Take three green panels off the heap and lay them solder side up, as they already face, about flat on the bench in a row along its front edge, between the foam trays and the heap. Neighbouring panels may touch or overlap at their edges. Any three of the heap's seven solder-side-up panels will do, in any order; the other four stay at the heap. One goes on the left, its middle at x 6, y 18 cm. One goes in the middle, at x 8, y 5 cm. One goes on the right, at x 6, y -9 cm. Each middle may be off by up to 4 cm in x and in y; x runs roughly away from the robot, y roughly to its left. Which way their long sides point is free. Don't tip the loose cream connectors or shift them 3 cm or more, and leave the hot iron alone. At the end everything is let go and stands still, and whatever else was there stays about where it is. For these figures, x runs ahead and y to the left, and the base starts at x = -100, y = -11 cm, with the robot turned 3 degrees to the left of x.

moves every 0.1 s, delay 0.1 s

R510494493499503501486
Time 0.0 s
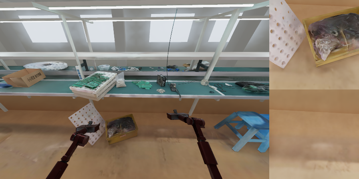C532 R600679416499560580600498502092e606654266 L397694392499563578600498503092e397658243 E500530

R519488485497506501486 L501498502
R528480479497509501495 L501498502
R534478475496511502500
R538475472495513503500
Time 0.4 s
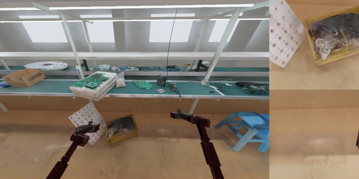C532 R608673410506564577600501492080e607655265 L397694392499563577600498503092e397658242 E500530

R540473470495514503500
R541473470495513502500
R541473470495513502500
R542472469495514503500
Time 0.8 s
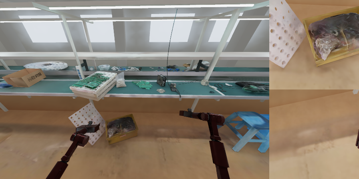C532 R626662397517570569596504472079e609654266 L397694392499563577600498503092e397658242 E500530

R541471470496514503500
R542471470495514502500
R541472470495513502500
R542470470495514502500
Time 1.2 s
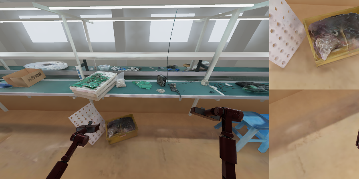C532 R644650385527577559588505453079e614651272 L397694392499563577600498503092e397658242 E500530

R542471469495514503500
R541471470496514503500
R541471470495514502500
R542471470495514502500
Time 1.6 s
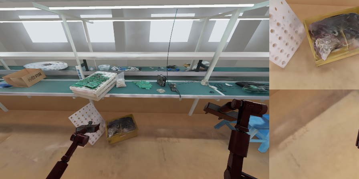C532 R661638373534582546577504436079e622644280 L397694392499563577600498503092e397658242 E500530

R541471470495514503500
R537474472496513502500
R534476475497511502500
R528480480497509502500
